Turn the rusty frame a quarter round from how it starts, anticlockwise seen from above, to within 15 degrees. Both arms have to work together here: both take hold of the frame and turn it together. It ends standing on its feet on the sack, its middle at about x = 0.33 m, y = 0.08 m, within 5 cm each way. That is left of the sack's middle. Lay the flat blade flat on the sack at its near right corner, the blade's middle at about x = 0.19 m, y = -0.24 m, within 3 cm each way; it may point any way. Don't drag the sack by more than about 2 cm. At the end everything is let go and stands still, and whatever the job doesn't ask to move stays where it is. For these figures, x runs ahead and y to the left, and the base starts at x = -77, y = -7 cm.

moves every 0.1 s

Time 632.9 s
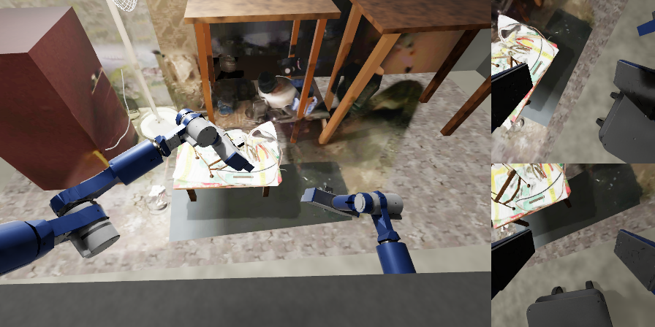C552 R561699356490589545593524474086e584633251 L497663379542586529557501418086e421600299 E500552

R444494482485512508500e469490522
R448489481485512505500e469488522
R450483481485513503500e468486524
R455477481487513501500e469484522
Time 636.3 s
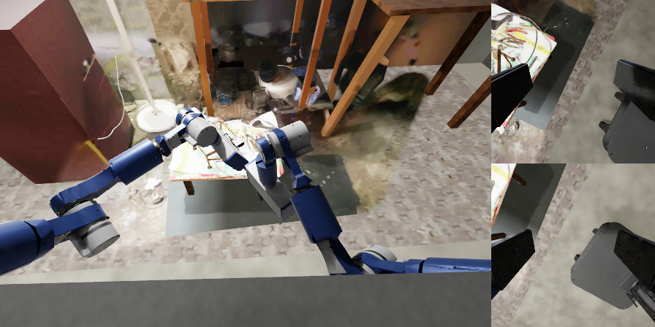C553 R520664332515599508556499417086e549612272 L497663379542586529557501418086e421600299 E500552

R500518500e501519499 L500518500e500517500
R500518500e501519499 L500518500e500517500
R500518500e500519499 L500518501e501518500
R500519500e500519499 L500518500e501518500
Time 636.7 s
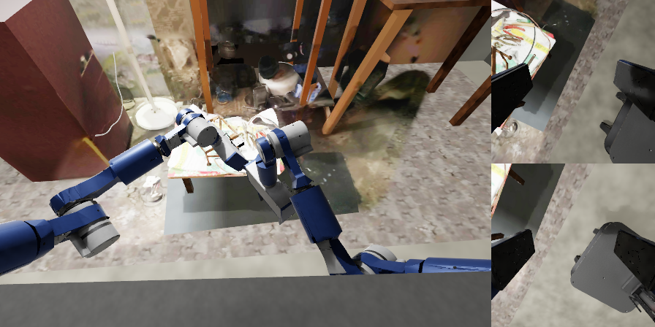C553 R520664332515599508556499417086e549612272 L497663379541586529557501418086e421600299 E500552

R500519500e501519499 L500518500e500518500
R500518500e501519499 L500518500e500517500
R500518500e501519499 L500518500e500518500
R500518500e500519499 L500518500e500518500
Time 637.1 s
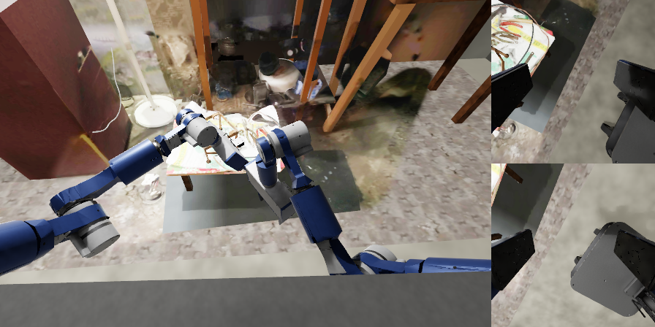C553 R520664332515599508556499417086e549612272 L497663379541586529557501418086e421600299 E500552

R500518500e500519499 L500518500e500518500
R500518500e501519499 L500518500e501518500
R500518500e501519499 L500518500e501518500
R500518500e501519499 L500518500e500517500
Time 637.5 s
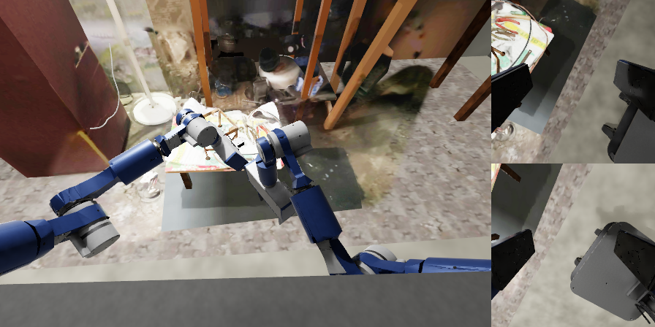C553 R520664332515599508556499417086e549612272 L497663379541586529557501418086e421600299 E500552

R500518500e501519499 L500518500e500517500
R500518500e500519499 L500518500e500518500
R500518500e500519498 L500518500e501518500
R500518500e501519499 L500518501e500518500
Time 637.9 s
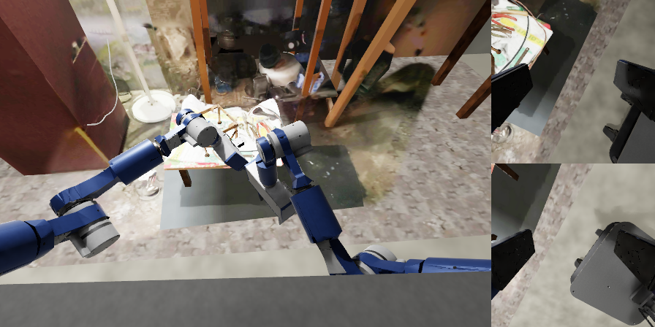C553 R520664332515599508556499417086e549612272 L497663379541586529557501418086e421600299 E500552

R500519500e501519499 L500518500e500517500
R500519500e501519499 L500518500e500518500
R500518499e501519499 L500518500e500518500
R500518500e500519499 L500518500e500518500
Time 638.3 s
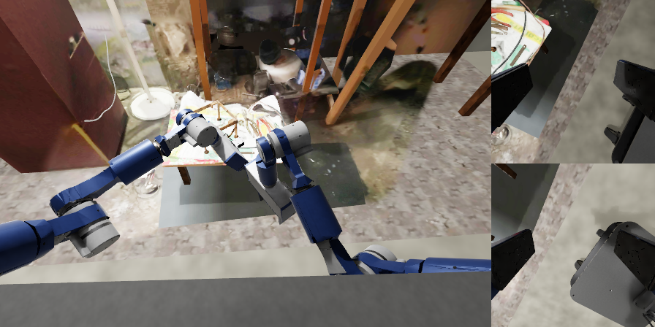C553 R520664332515599508556499417086e549612272 L497663379541586529557501418086e421600299 E500552

R500518500e500519499 L500518500e500518500
R500518500e501519499 L500518500e500518500
R500518500e501519499 L500518500e500518500
R500518500e500519499 L500518500e500518500
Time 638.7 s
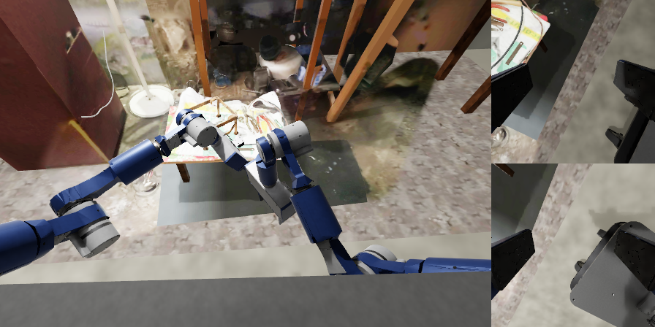C553 R520664332515599508556499417086e549612272 L497663379541586529557501418086e421600299 E500552

R500518500e500519499 L500519500e501518500
R500518500e501519499 L500518501e501517500
R500518500e501519499 L500518500e500517500
R500518500e501519499 L500518500e500518500
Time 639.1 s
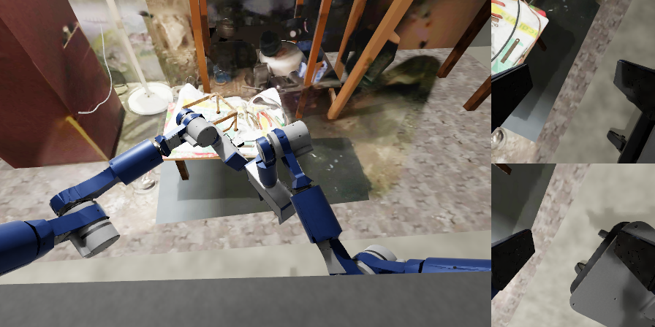C553 R520664332515599508556499417086e549612272 L497663379541586529557501418086e421600299 E500552

R500518500e500519499 L500518500e500518500
R500518500e500519499 L500518500e500518500
R500518500e501519499 L500518500e500518500
R500519500e501519499 L500518500e500518500
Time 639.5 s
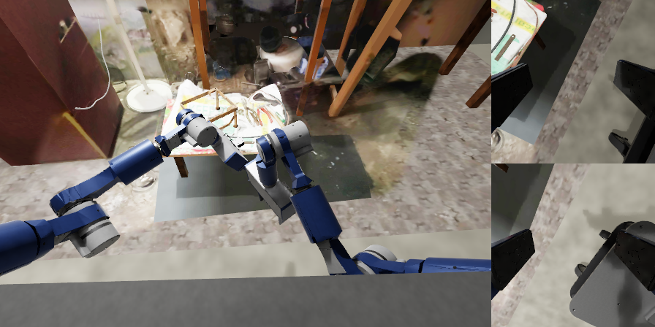C553 R520664332515599508556499417086e549612272 L497663379541586529557501418086e421600299 E500552

R500519500e501518499 L500519500e500518500
R500518500e500519499 L500519500e501518500
R500518500e500518499 L500518500e500518500
R500518500e501519499 L500518500e500518500
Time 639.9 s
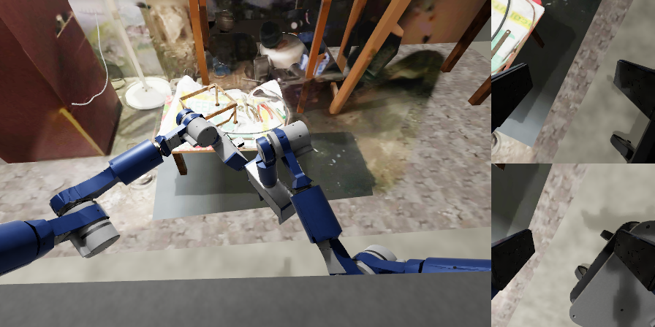C553 R520664332515599508556499417086e549612272 L497663379541586529557501418086e421600299 E500552

R500518500e501519499 L500518500e500518500
R500518500e501519499 L500518500e500518500
R500518500e501519499 L500518501e500518500
R500512500e500513499 L500512501e500512500
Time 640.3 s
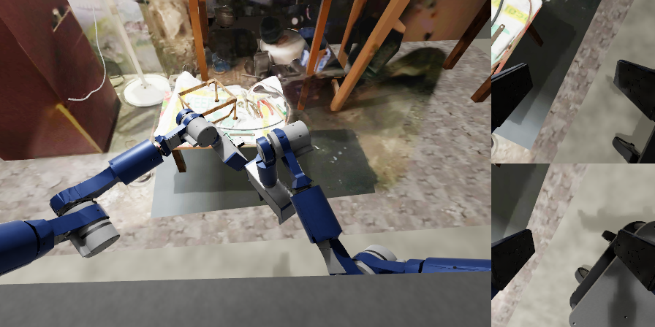C552 R520664332515599508556499417086e549611272 L497663379541586529557501418086e421599299 E500552

R500506500e500506499 L500506500e500506499
R500503500e501504499 L500503500e500503499
R500503500e501504499 L500503500e500504500
R500503500e500505499 L500504500e499504500
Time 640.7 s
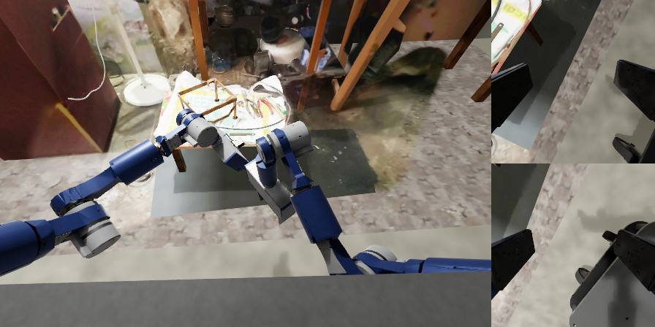C552 R520664332514599509556499417086e549612272 L497663379541586529557501418086e422600299 E500552

R500503500e500506499 L500504500e499505501
R500503500e500506499 L500503500e498506501
R500504500e500505499 L499504500e499505500
R500503500e501504499 L500503500e500503500
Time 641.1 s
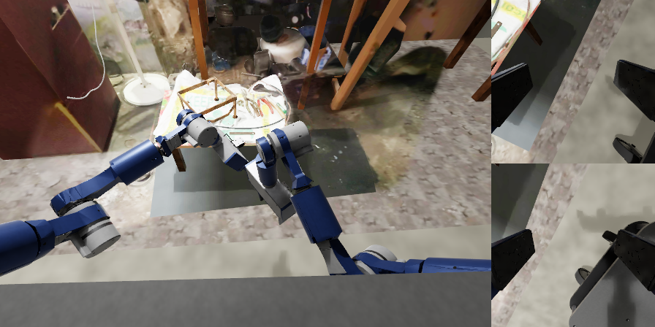C552 R520664332514599508556499417086e549612272 L497663379541586529557501418086e422600299 E500552

R500503500e500505499 L500503500e500504500
R500503500e500505499 L500503500e499505500
R500503500e500506499 L500503500e499505501
R500503500e500507500 L500503500e498506501
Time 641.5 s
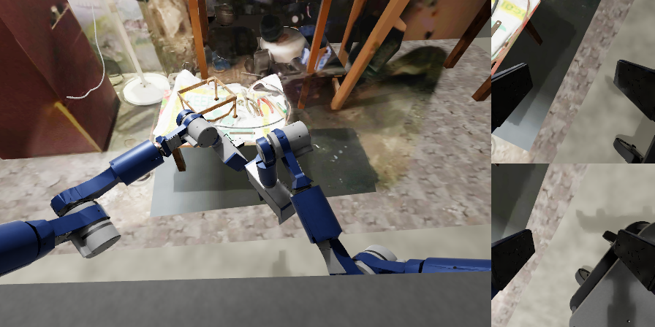C552 R520664332515599508556499417086e549611272 L497663379541586529557501418086e422599299 E500552

R500504500e500506499 L500504500e499505500
R500503500e500504499 L500503500e500503500
R500503500e500505499 L500503500e499504500
R500503500e500505499 L500503500e499505500
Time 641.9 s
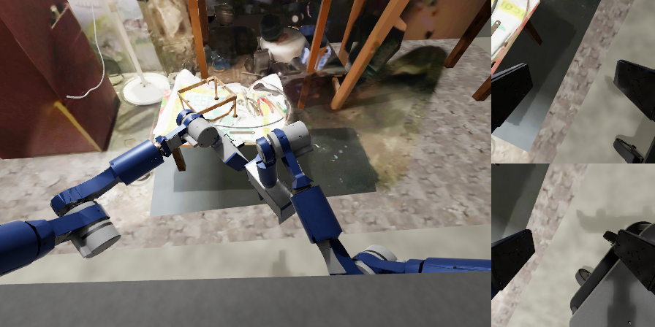C552 R520664332514599509556499417086e549612272 L497663379541586529557501418086e422600299 E500552

R500503500e500506500 L500503500e499506501
R500503500e500507500 L500503500e498506501
R500504500e500505499 L500504500e499505500
R500502500e500503499 L500502500e500502500
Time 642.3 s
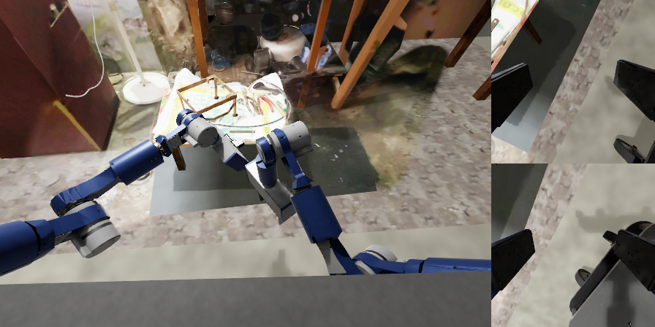C552 R520664332515599508556499417086e549612272 L497663379541586529557501418086e421600300 E500552

Re500502499 Le499502500
Re500502499 Le499502500
Re500502499 Le499502500
Re500502499 Le499502500
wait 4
B505501500
B510503500
B514504501
B517505501
B518505501
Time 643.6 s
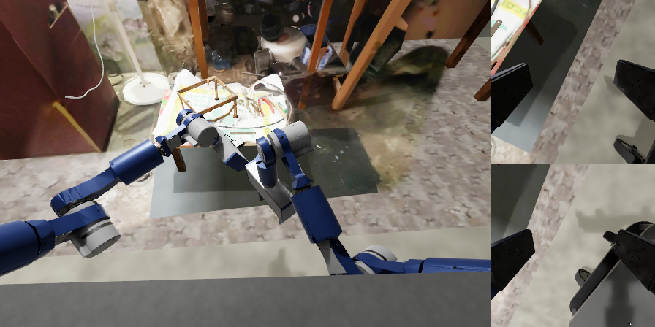C552 R520664332515599509556499417086e549612272 L497663379541586529557501418086e422600299 E500552

B518505501
B518506501
B518506501
B519506500
